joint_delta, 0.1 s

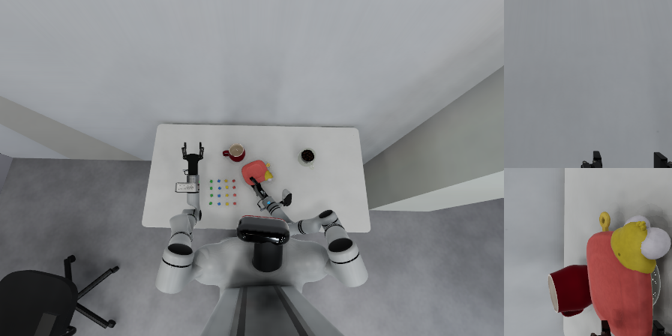R joints 31 120 -6 57 116 55 -124, 354 14 44, 77 49 -41, -43 -7 -90, 48. L joints -25 -119 150 10 -77 85 0, 488 288 253, 95 -2 30, 0 -100 -7, 62. Camera 46 22 1264, 30 -1 -95, -3 -100 0

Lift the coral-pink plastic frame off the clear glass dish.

R503485511537512502471456
